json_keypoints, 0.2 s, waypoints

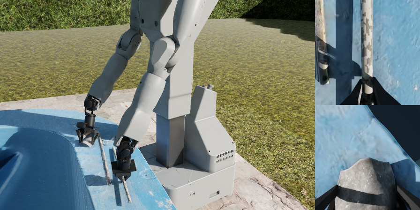R 415 -215 16, 34 28 -90, 61 -79 -2, 70. L 443 243 21, -11 -30 -95, -93 36 0, 13. Base. Camera 1107 1472 884, -53 -77 -34, -82 57 0
{"right": {"points": [374.7, -248.9, 123.4, 388.1, -179.4, 16.6, 442.9, -250.7, 15.0]}, "left": {"points": [456.8, 278.8, 135.0, 428.0, 248.6, 21.3, 458.4, 237.0, 21.4]}, "base": [0.0, 0.0, 0.000]}

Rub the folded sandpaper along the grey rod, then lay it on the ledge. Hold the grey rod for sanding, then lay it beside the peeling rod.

{"right": {"points": [376.4, -246.6, 122.7, 385.4, -171.8, 15.4, 449.8, -255.8, 14.4]}, "left": {"points": [452.8, 275.5, 133.1, 411.3, 249.0, 20.0, 464.9, 228.4, 19.7]}, "base": [-0.2, -0.2, 0.000]}
